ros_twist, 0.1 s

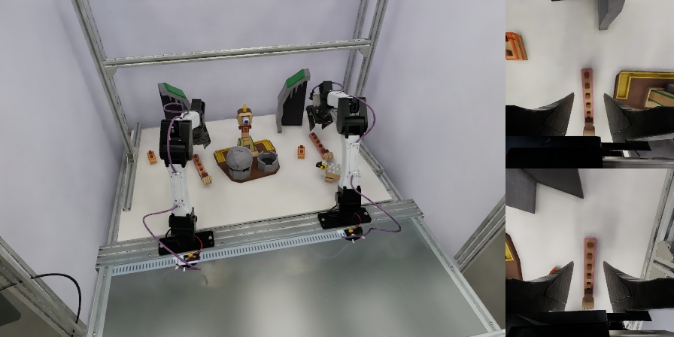R 499 -349 82, 53 6 -85, 10 -100 -1, 59. L 438 237 94, 53 13 -84, 20 -98 -3, 60. Camera -687 178 999, 72 -13 -69, -18 -98 0

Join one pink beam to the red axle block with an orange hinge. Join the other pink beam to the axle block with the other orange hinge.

right_twist: {linear: {x: 0.002, y: -0.001, z: -0.022}, angular: {x: -0.03, y: 0.05, z: -0.04}}
right_gripper: {position: 0.060}
left_twist: {linear: {x: 0.009, y: 0.019, z: -0.023}, angular: {x: -0.02, y: 0.04, z: 0.04}}
left_gripper: {position: 0.059}
